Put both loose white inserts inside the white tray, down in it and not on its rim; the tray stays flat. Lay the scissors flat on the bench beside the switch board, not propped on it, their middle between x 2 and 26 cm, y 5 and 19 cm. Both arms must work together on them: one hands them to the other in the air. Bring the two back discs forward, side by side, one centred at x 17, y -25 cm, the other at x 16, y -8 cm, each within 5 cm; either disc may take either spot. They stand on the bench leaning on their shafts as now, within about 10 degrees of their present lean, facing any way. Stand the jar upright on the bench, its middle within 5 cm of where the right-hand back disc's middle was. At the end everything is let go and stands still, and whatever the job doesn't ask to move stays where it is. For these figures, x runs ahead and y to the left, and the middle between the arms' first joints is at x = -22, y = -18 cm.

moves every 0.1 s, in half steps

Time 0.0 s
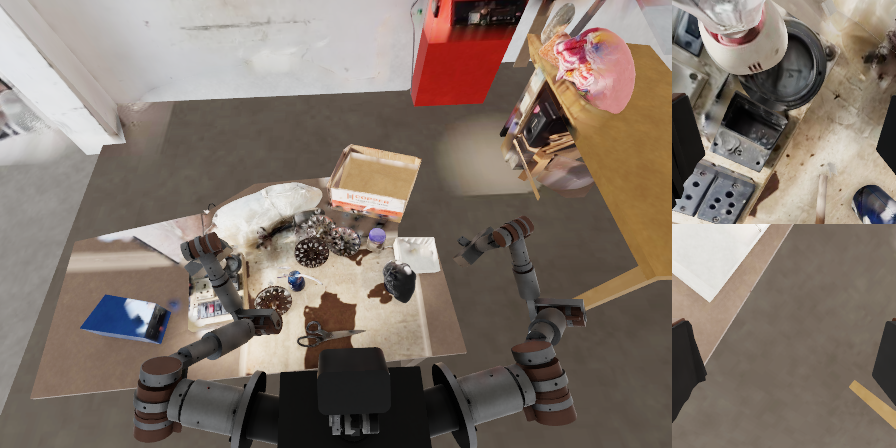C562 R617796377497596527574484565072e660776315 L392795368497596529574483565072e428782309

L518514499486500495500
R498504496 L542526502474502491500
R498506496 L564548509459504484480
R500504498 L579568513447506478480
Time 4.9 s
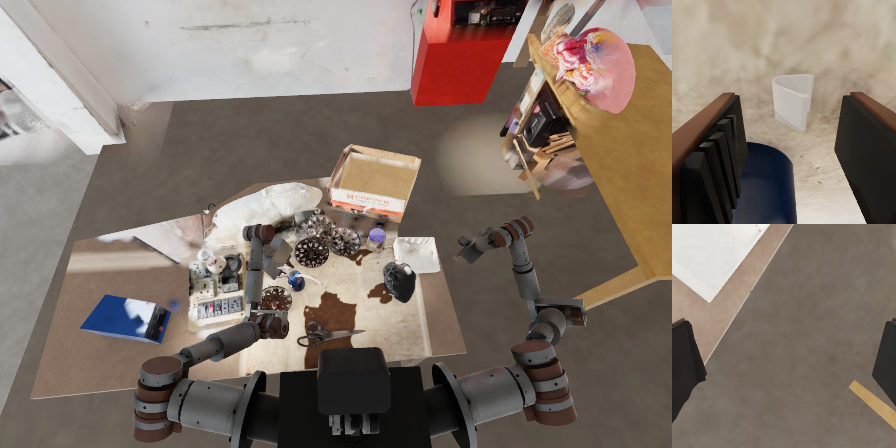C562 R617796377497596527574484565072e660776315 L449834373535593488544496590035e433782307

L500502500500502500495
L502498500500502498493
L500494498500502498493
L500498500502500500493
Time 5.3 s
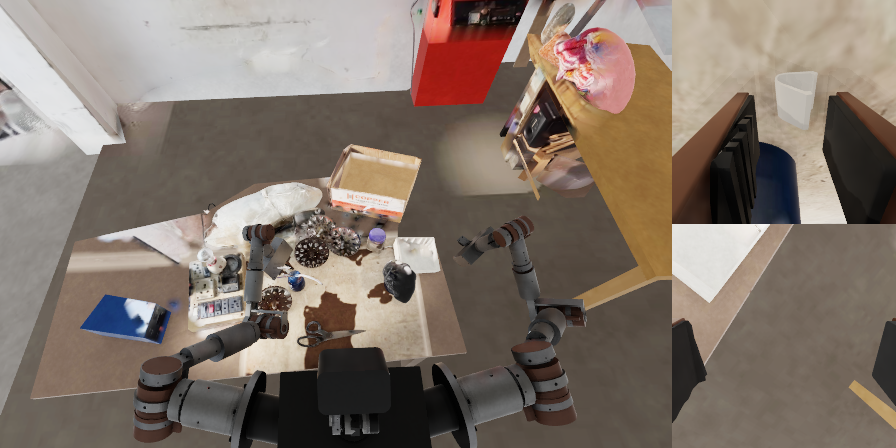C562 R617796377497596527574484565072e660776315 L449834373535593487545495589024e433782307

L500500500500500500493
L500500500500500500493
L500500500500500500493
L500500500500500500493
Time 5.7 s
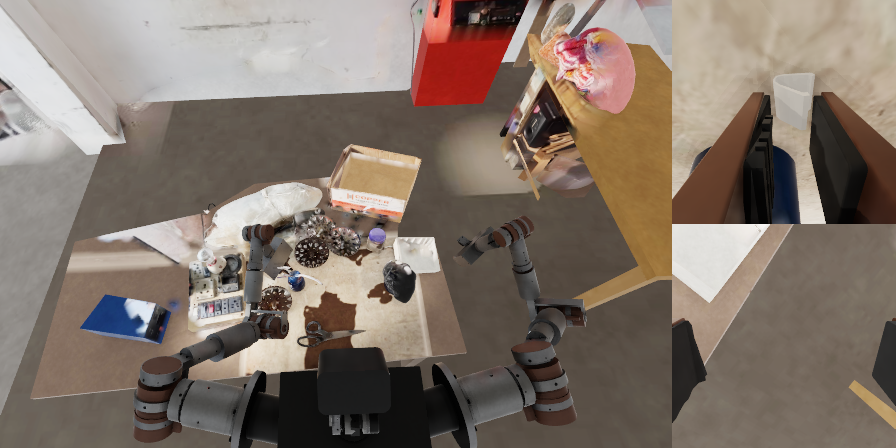C562 R617796377497596527574484565072e660776315 L449834373535593488545495589014e433782307

L500500500500500500494
L500500500500500500495
L500500500500500500495
L500500500500500500507
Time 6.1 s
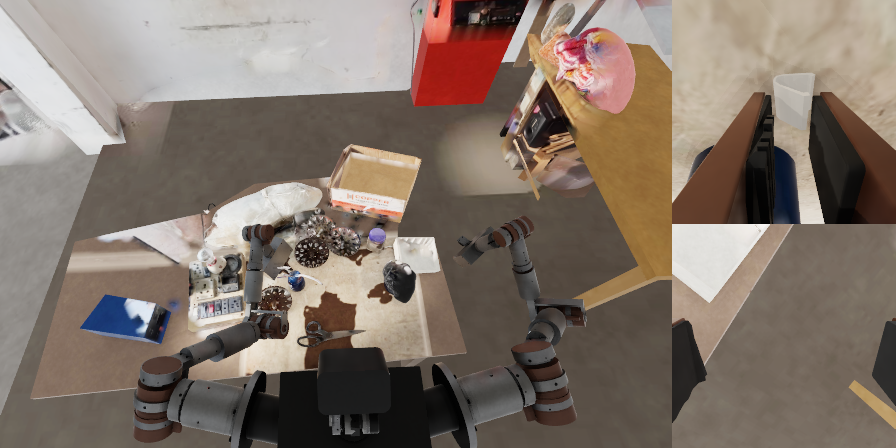C562 R617796377497596527574484565072e660776315 L449834373535593488545495589014e433782307

hold
hold
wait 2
L492478508496504496500
L483456513490506490500
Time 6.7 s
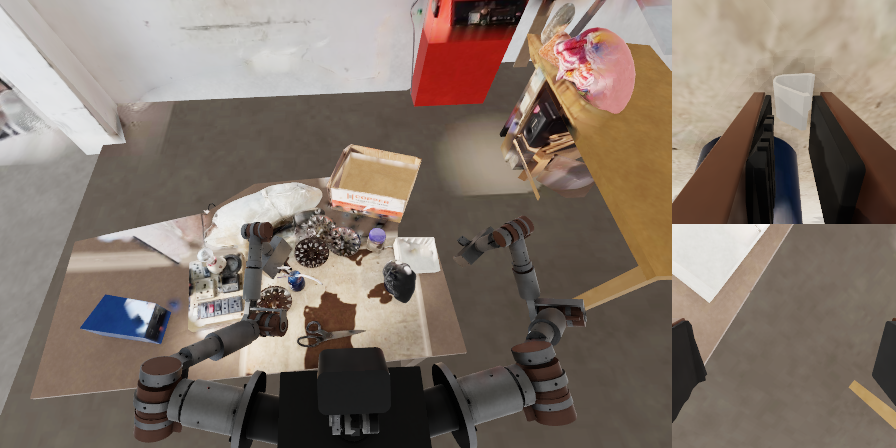C562 R617796377497596527574484565072e660776315 L449832373536592485547496588014e433781308

L491426528481512483500
L503406534471520477500e435408611
L533404529475518483500e458404594
L554420510478514495500
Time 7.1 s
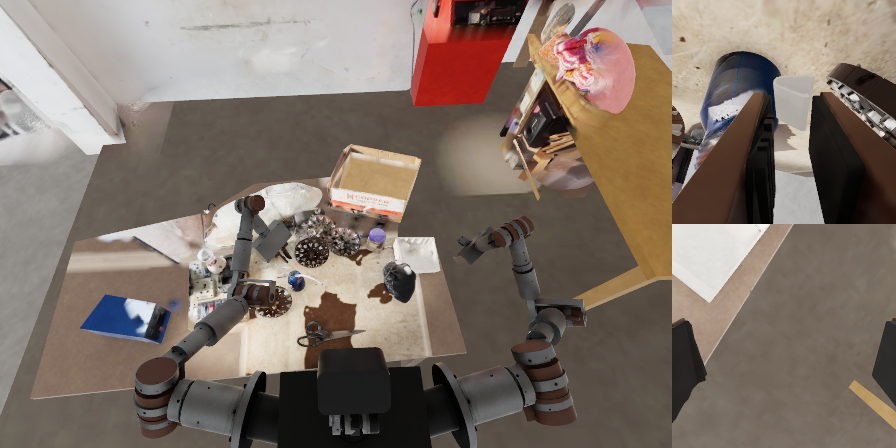C562 R617796377497596527574484565072e660776315 L453813378545581463557506582014e425764327

L592442494486510501500
L615458483492506508500
L623488477500502510500
L625512475506500508500
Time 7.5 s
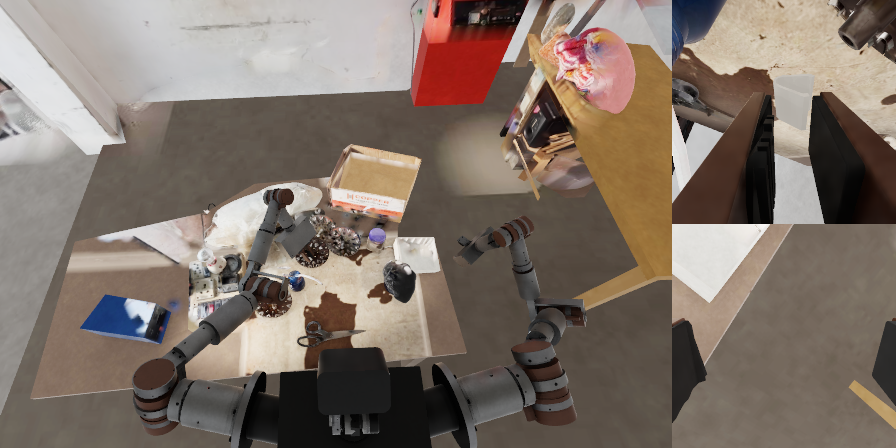C562 R617796377497596527574484565072e660776315 L474807375541581458559512580014e435754330

L623536473510496508500e552522462
L619548471516494507500e516550465
L606556465520492507500
L600562460524488509500
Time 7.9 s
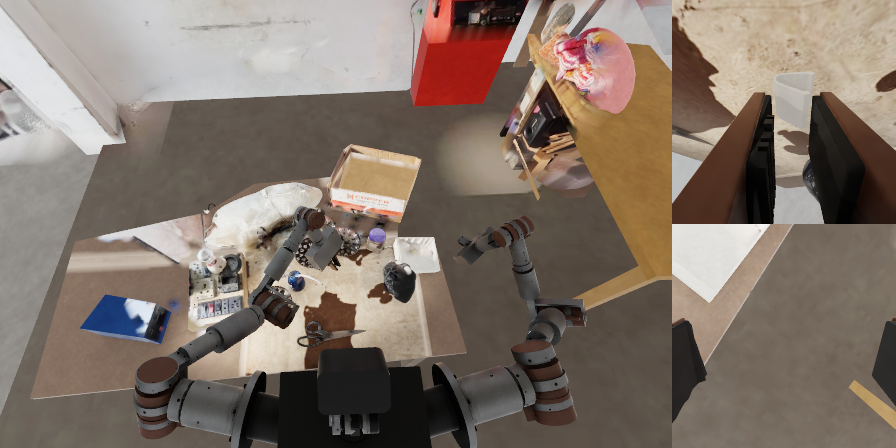C562 R617796377497596527574484565072e660776315 L499816370538588470553506584014e441763322

L586560464522488507500
L570558467520490507500
L541550478514494505500
L521548483508498502500
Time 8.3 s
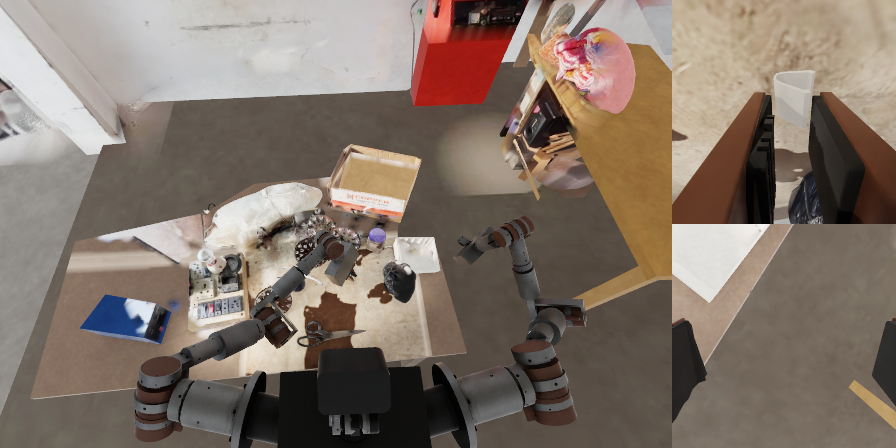C562 R617796377497596527574484565072e660776315 L515828364536592486546495589014e441773314

L508538490e478508507
L502526496e471500519
L494514504500500502517
L498504502500500502517
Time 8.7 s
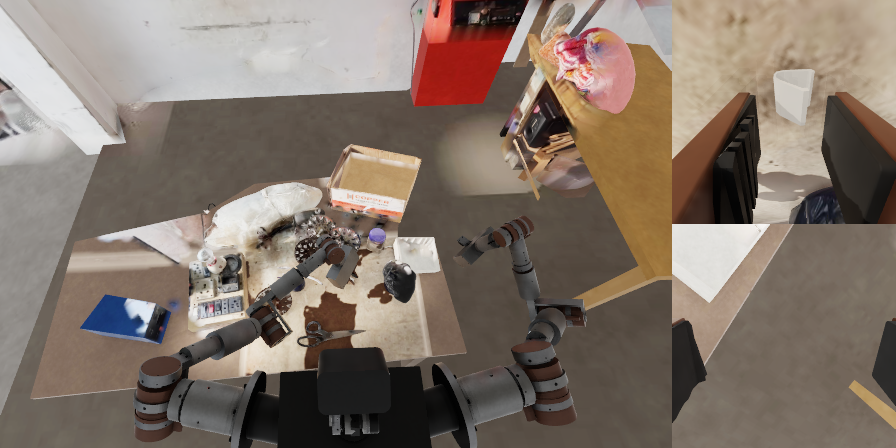C562 R617796377497596527574484565072e660776315 L516833363536593487546495589028e438774316

L500500500500500500505
hold
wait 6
R474502499498498500500 L490474504
R448504496498496502500 L482450507
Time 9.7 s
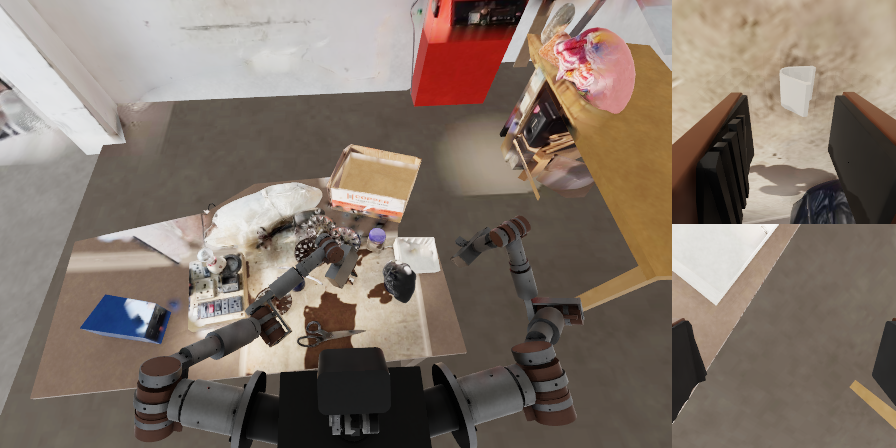C562 R613797376496596526573485566072e657776317 L514829363535593487546495589030e436773317

R414504494498492504495 L467422523504510500509
R388506491496490504495e440500537 L454398534506520500509e457450564
R372506490494490506490e430496543 L448384540508528504519e455430576
R374504492494488504491 L442386540510532510516
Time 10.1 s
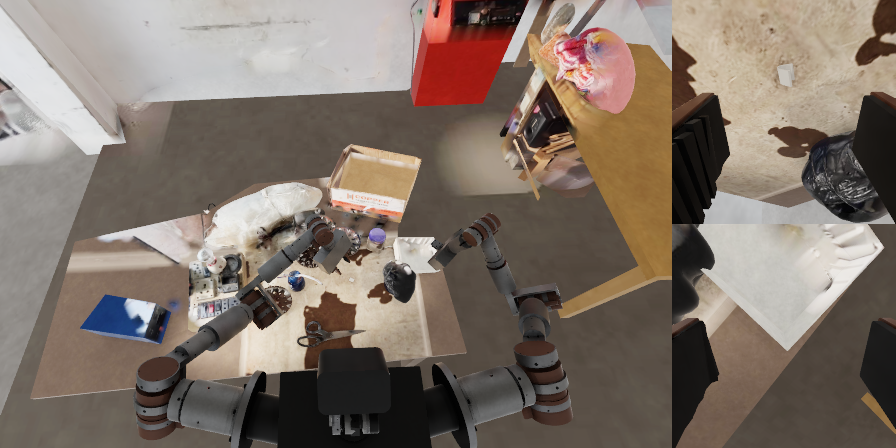C562 R590799374492597522569490572060e644777323 L504808370531594485560494580053e430763328

R370506490496488504489 L450382538509534512509
R368508490496488506491 L454382536509536514505
R372514488494488506489e415496522 L465404530509528512500
R377520485494488504491e419494514 L477426523510518510500
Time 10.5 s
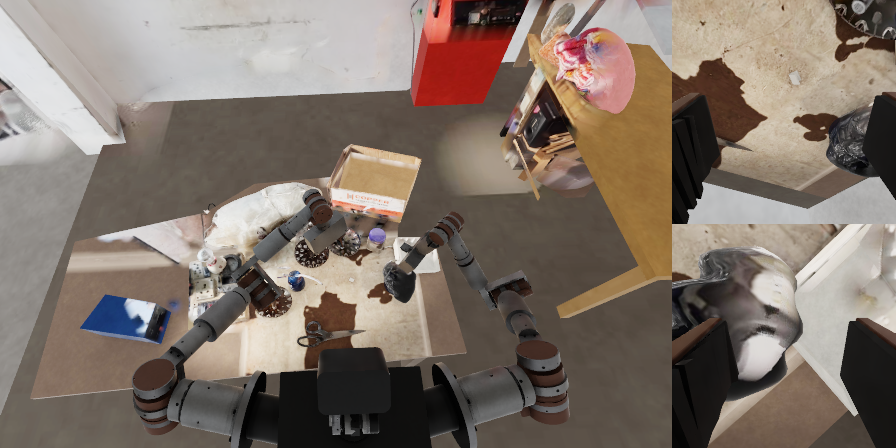C562 R563802372487598516563495577043e625778328 L496786376518597485577495563059e431745337

R381530485496490502492 L487462511504510506500e491456520
R377538485498488504494 L498488504e487476513
R381546479498488504500
R389552479496488504500
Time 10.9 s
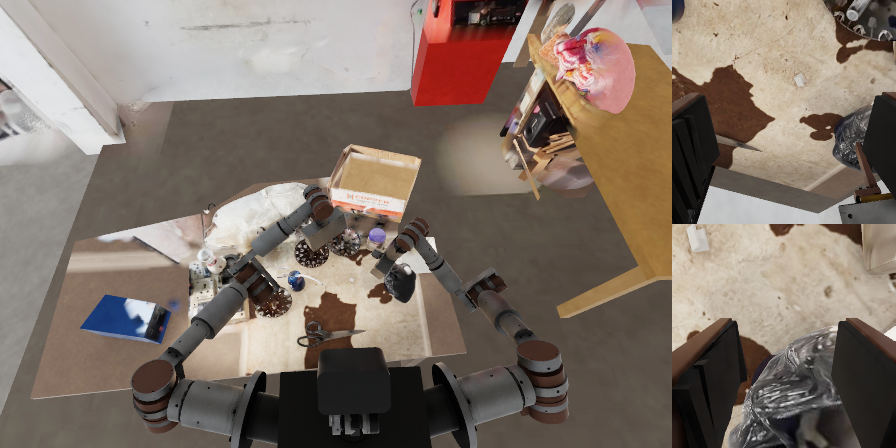C562 R537811369484598513557498582037e607779327 L494783376515598485580497560059e430740340

R389556479496488504500
R395556481498490504500
R415546482498490502500
R438532487498494500500 Le488490507
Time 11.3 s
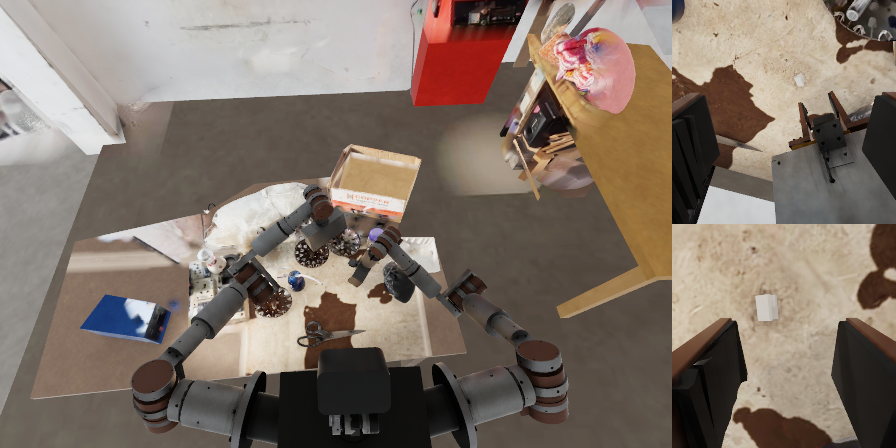C562 R517822365481598510551501586037e595780323 L495783376516598485580496561059e429740340

R466514493 Le488490507
R492502498
hold
hold
R500522496500498500500
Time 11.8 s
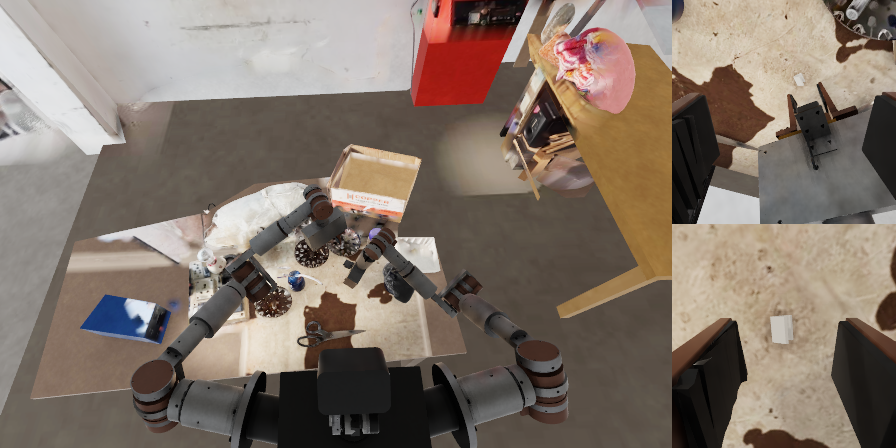C562 R514823365480597510550501587037e592780322 L495783376516598485580496560059e428739340

R502544492500496500500
R500550494
R496548500
R496536500
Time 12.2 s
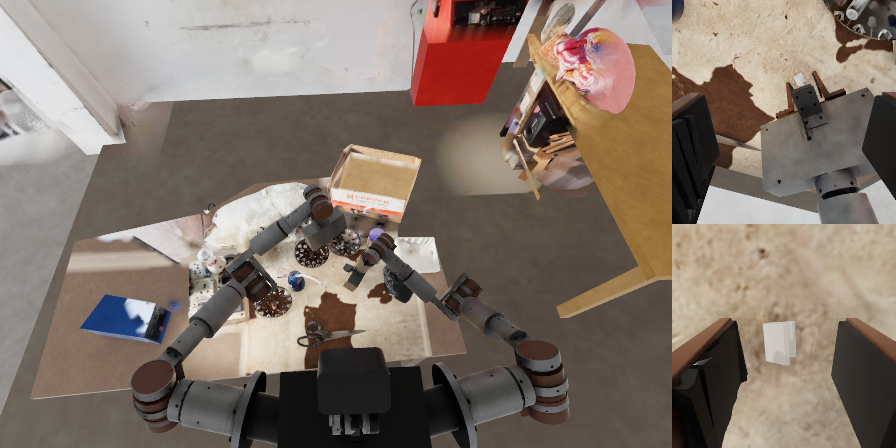C562 R514832365480598510549501587037e593782320 L495783376516598485580496560059e428739340

R496524500
R498512500500498500495
R500502500500498500495
R500500500500500500493
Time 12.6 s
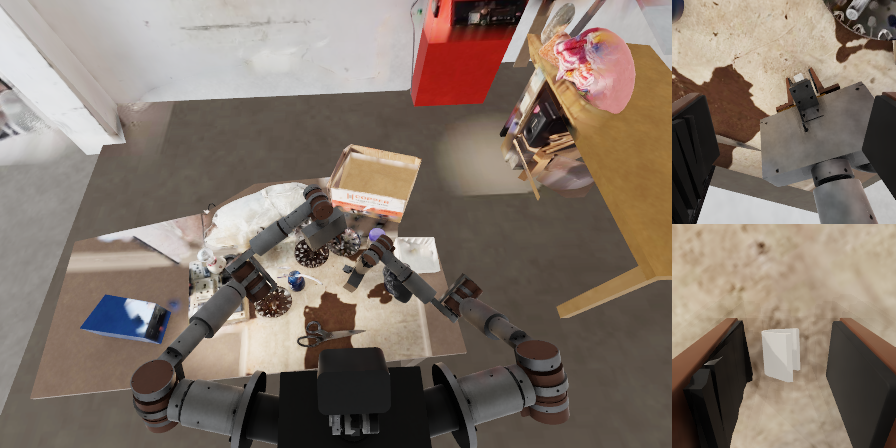C562 R514835365480598510548501588030e593782319 L495783376516598485580496560059e428739340

R500500500500500500493
R500500500500500500493
R500500500500500500493
R500500500500500500493
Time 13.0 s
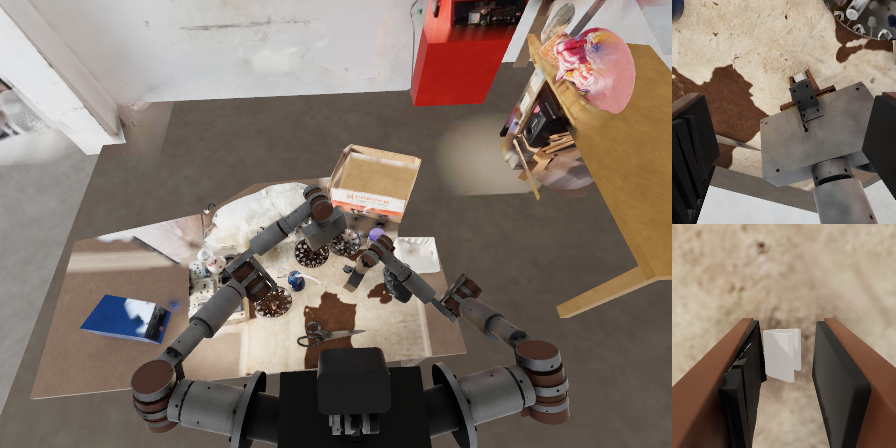C562 R514835365480598510548501588019e593782319 L495783376516598485580496560059e428739340

R500500500500500500493
R500500500500500500493
R500500500500500500494
R500500500500500500495
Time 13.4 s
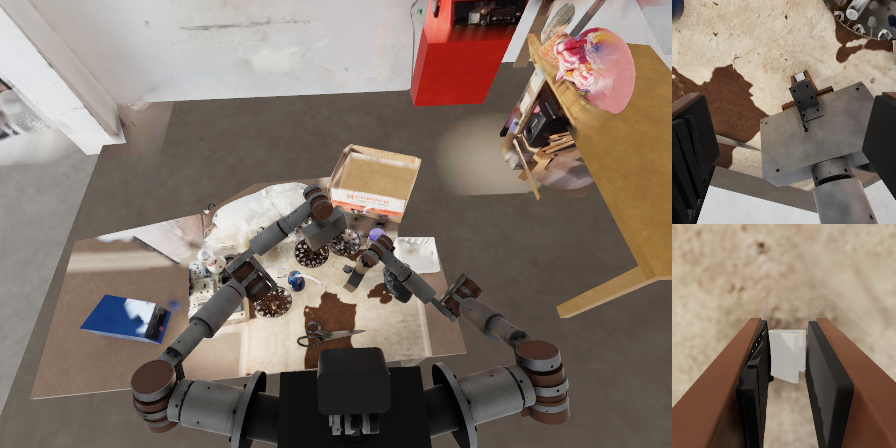C562 R514835365480598510548501588014e593782319 L495783376516598485580496560059e428739340

R500500500500500500495
R500500500500500500507
hold
hold
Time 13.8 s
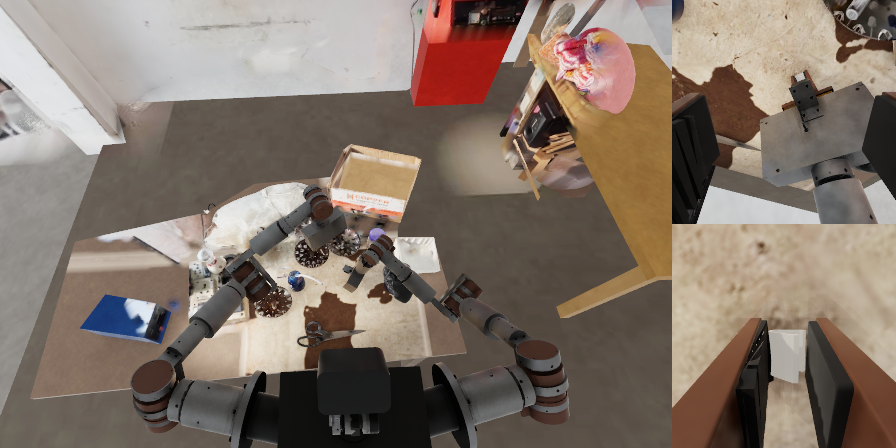C562 R514835365480598510548501588014e593782319 L495783376516598485580496560059e428739340

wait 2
R512478505
R522456507
R551446530
R578440553498500500500
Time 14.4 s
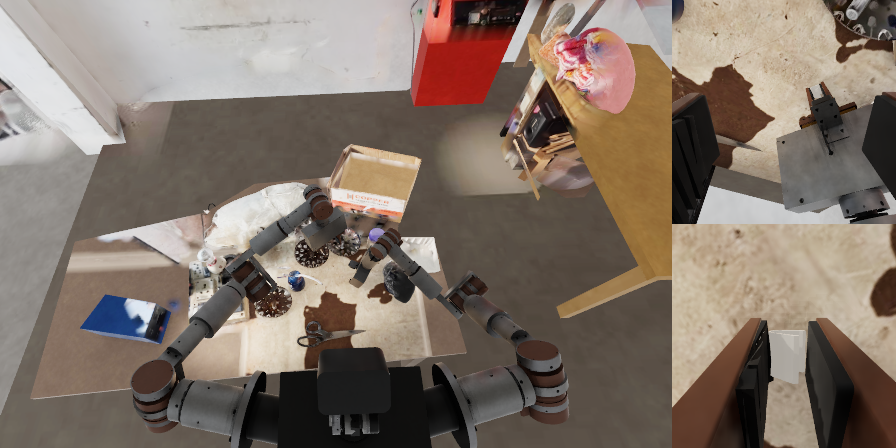C562 R522826368480598509548502588014e598780323 L495783376516598485580496560059e428739340

R593444568
R597448570500500498500
R603458567
R607466567500500498500
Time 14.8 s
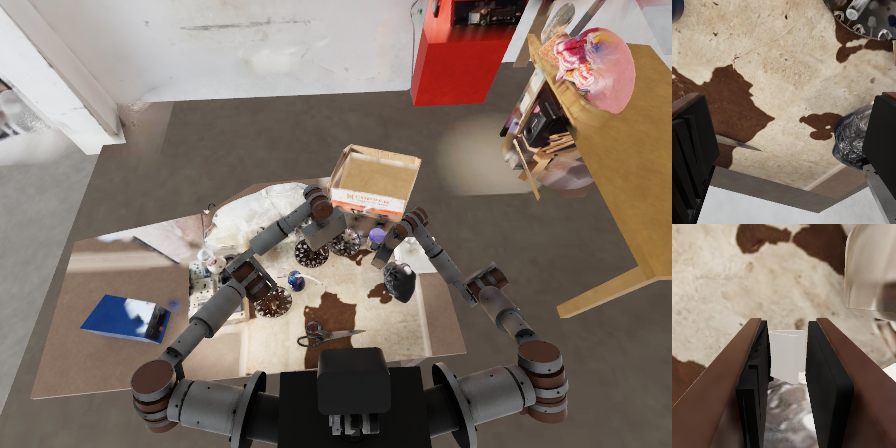C562 R543816382481598508547502588014e612775331 L495783376516598485580496560059e428739340

R614488557
R618506547
R615524533502502500500
R613538521504502500500
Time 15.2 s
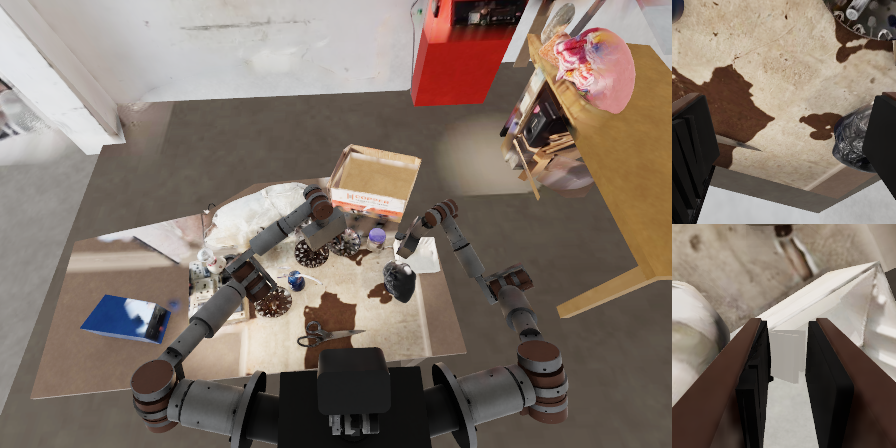C562 R567818392481598509547501588014e628774331 L495783376516598485580496560059e428739340

R596548508
R576550501502500500500
R550548498
R530546497
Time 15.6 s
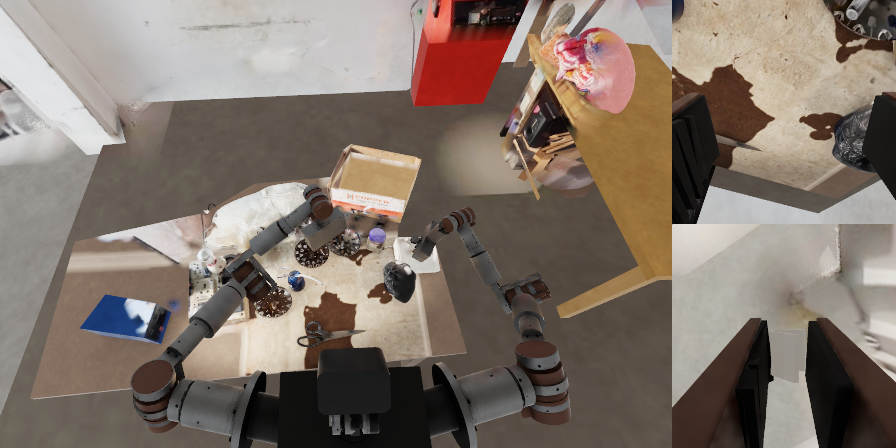C562 R581828393481598511547499588014e639777325 L495783376516598485580496560059e428739340

R512534499
R504524498
R500512500500500500517
R500504498500500500517
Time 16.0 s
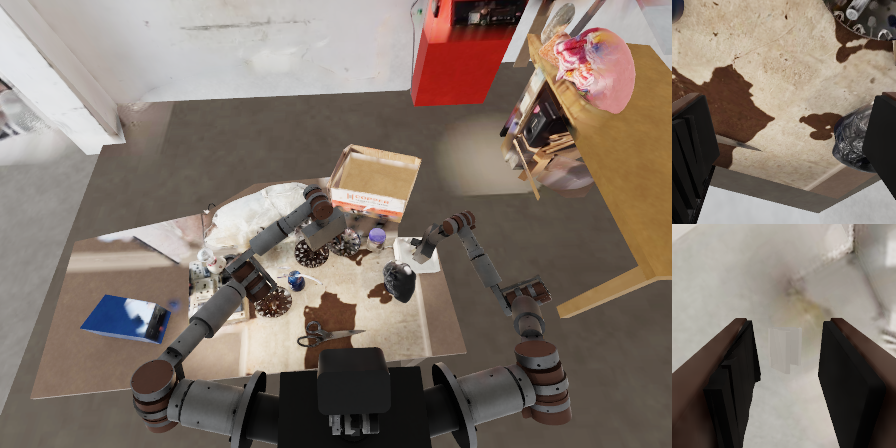C562 R582832392481598511547499588028e640778324 L495783376516598485580496560059e428739340

R500500500500500500505
hold
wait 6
R504476496
R510450494
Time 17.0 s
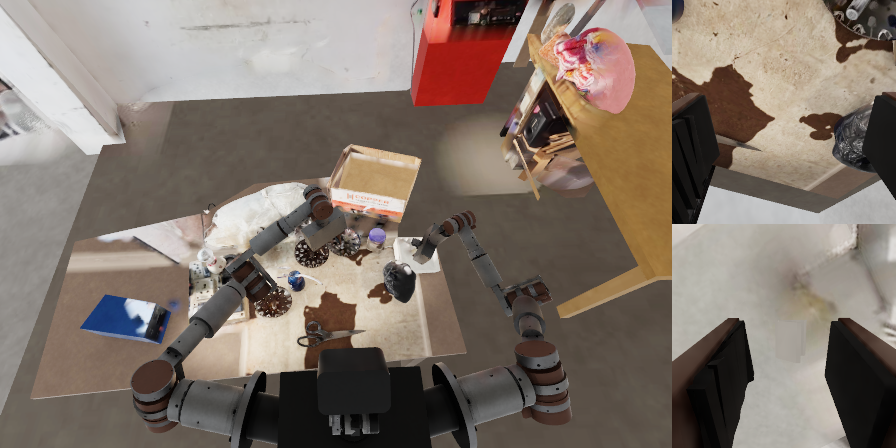C562 R582829391481598510547500588031e640778324 L495783376516598485580496560059e428739340

R491426484498496500500
R471412471494490500500
R442410457492484500500
R422414447492482500500
